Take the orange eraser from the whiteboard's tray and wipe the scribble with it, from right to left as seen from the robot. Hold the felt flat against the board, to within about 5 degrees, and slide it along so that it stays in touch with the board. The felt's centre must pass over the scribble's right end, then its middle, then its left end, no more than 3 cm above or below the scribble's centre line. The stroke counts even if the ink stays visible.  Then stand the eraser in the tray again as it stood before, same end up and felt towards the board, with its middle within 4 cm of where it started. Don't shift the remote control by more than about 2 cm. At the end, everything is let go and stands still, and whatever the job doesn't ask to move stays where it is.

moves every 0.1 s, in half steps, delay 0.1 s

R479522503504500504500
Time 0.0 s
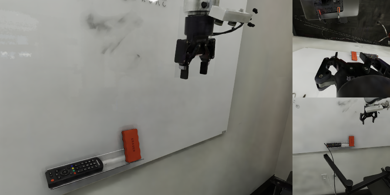C513 R534519384505599511424511436088e640439328

R459544505506502510500
R446558505509502513500
R440570508512504513500
R437572511512504513500
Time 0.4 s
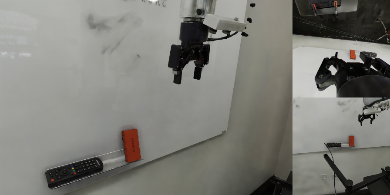C513 R528525384500599513424508436088e638439329

R441568512512504513500
R440568513512506513500
R441568515513506515500
R443566514513506515500
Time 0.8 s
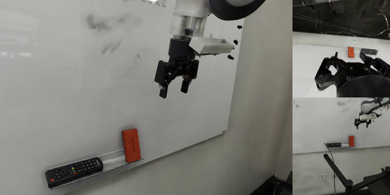C513 R518536386492598520422506438088e632439333

R442568516513504515500
R441570518512504516500
R445568519510504515500
R445572522510506515500
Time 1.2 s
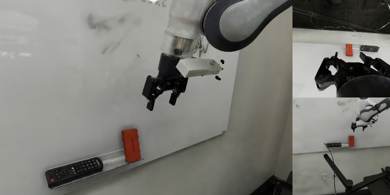C513 R509547387484595526421504439088e625440339

R445572522510506515500
R448568520509506516500
R459550515505504512500
R466540516505504512500
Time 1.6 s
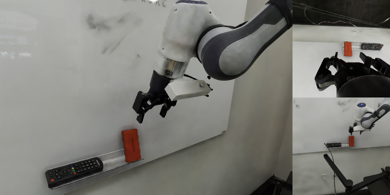C513 R502558389478593531420501440088e618442345

R469530519506502510500
R470526521506502510500
R473524521504504507500
R476522518504504507500
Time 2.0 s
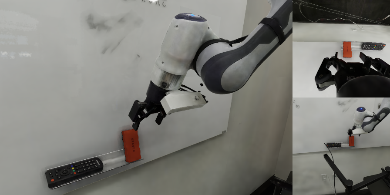C513 R500563391475591534420500441088e614444349

R476518516502502506500
R478516514502502506500
R478514511502502506500
R478512511502502506500
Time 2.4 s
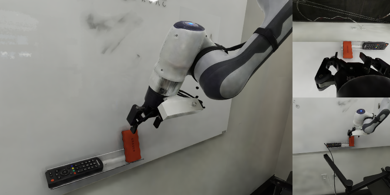C513 R498565392474590534419499441088e612445351

R481510509502502506500
R483506507
R487502506
R487498506
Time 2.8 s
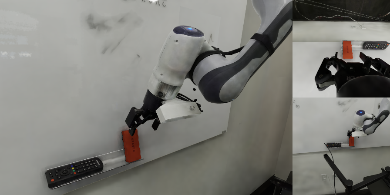C513 R497567393473590535419498442088e610446353

R488496505
R488496505
R490498506
R491498505
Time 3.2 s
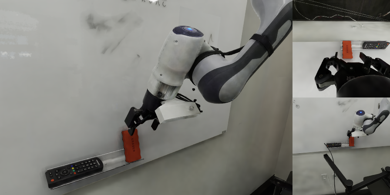C513 R497567393472589535419498442088e610446353

R494500502
hold
hold
hold
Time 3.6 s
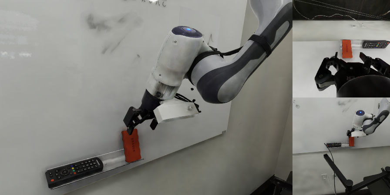C513 R496567393472589536419497442088e609447354

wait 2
R491526511501500501491
R483550520501500501491
R476568524501500501494
R478560520
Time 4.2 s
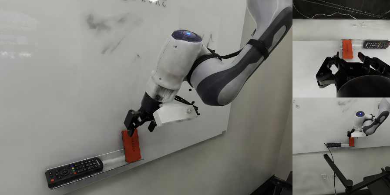C513 R495570395471588537419498442079e607448355

R475554517
R475544514
R477536513
R479530513
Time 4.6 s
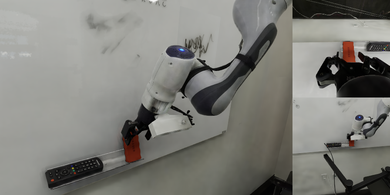C513 R492579398471588537419498442079e601453360

R482526510
R484520509500502503500
R487518506
R488516505
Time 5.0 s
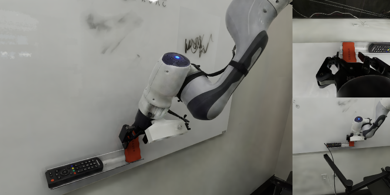C513 R490583399471588537418497442079e598455362

R490516506
R490514506
R491510505
R494504502
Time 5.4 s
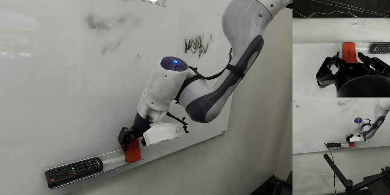C513 R490585400471588537418497443079e596457363

R496500501
hold
hold
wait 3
R500500500500500500460
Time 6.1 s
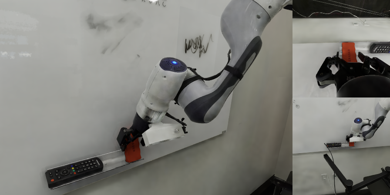C513 R489585400470588537418497443079e596457363

R500500500500500500460
R501500499500500500460
R501500499500500500460
R501500499500500500460
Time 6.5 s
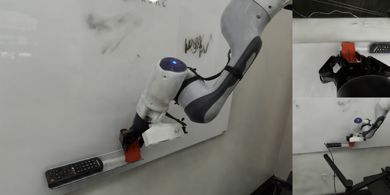C513 R489585400470588537418497443053e596457363

R501500499500500500460
R501500499500500500460
R501500499500500500460
hold
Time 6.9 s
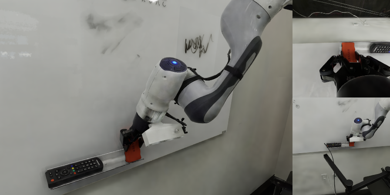C513 R489585400470588537418497443052e596457363

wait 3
R504484496
R507466493
R515432487503500500490
R522400483504500502490
R538372482510498502490
R553356485515498502490
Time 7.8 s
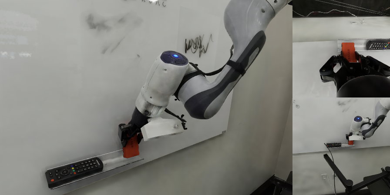C513 R487576398467587538418494443052e600453359

R570354488518500502490
R578356492520500501490
R584358495520500498490
R585362496520500498490
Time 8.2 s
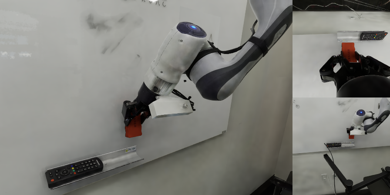C513 R491555396461581543419493441052e613445350

R585364499520502498490
R586366501520502498490
R585368502520502498490
R585368502521500500490
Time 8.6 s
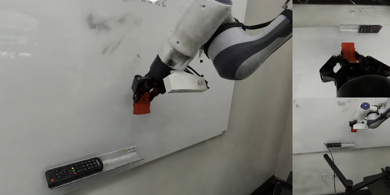C513 R498535396458576550420494441052e627440339

R585370502521500500490
R586372504520500501490
R586374504518502500490
R586376504518502500490
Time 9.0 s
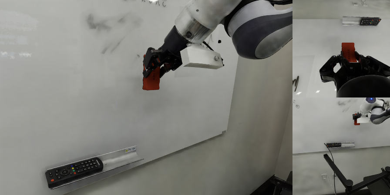C513 R505514397454569556420495440052e641439329

R569416500513502497490
R554456497507500493490
R540492497503500492490
R528508499502500490490
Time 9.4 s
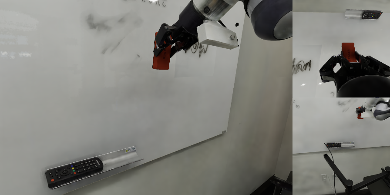C513 R511502397452564560420496440052e650440324

R521510500501500489490
R518506500502500490490
R516502499502500493490
R511500498
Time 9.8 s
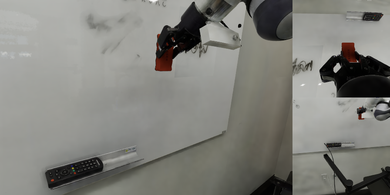C513 R512504397454565560420498440052e651441323

R509498498
R506498498
hold
hold
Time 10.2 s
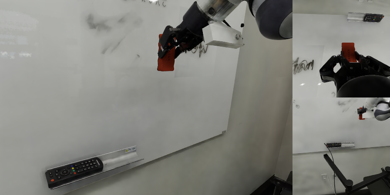C513 R514504396455566560420500440052e652441322

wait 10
R496500498
R497500500
hold
hold
hold
R519496518
R542492538
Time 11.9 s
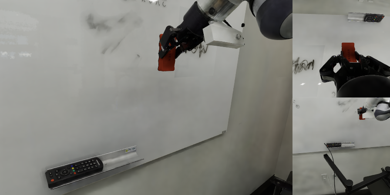C513 R514504397455566561420500441052e653441322

R563490553
R558490542
R564488539
R569488538
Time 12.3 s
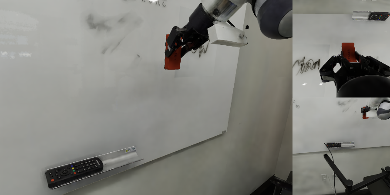C513 R522502405457566561418500442052e656442322

R577488544
R560492532
R560492532
R563492532501494501490
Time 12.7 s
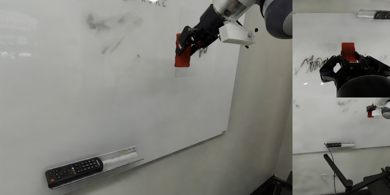C513 R531501413457566562418501443052e661443321

R571490541500494503490
R555492529500494503490
R556494530500494503490
R558494532500494503490
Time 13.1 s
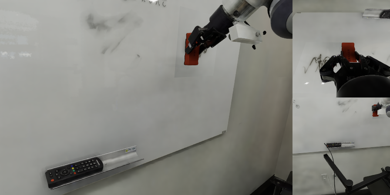C513 R541499421458566562418501443052e666445320

R564494539500492503490
R551494527500492503490
R552494529500492503490
R554494530500492503490
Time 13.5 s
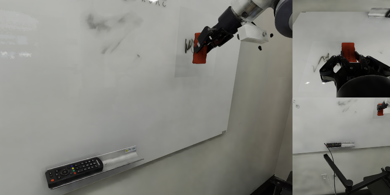C513 R549498428458566562418501443052e670446320

R560494537500492503490
R545496527498492504490
R545496527498492504490
R546496531498492504490
